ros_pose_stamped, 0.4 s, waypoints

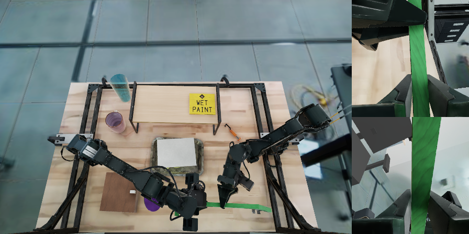R -264 -163 225, -95 32 -4, 7 31 95, 15. L -262 -100 206, -9 -75 -65, -100 8 5, 14. Camera -300 -7 1038, 42 1 -91, 0 -100 -1
right_pose: {position: {x: -0.2639, y: -0.1635, z: 0.2252}, orientation: {x: 0.320, y: -0.646, z: -0.491, w: 0.490}}
right_gripper: {position: 0.0147}
left_pose: {position: {x: -0.2616, y: -0.0998, z: 0.2056}, orientation: {x: 0.625, y: -0.661, z: 0.265, w: 0.321}}
left_gripper: {position: 0.0140}

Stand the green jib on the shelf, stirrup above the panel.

right_pose: {position: {x: -0.2630, y: -0.1630, z: 0.2246}, orientation: {x: 0.320, y: -0.649, z: -0.486, w: 0.490}}
right_gripper: {position: 0.0000}
left_pose: {position: {x: -0.2613, y: -0.0999, z: 0.2059}, orientation: {x: 0.625, y: -0.660, z: 0.265, w: 0.322}}
left_gripper: {position: 0.0354}
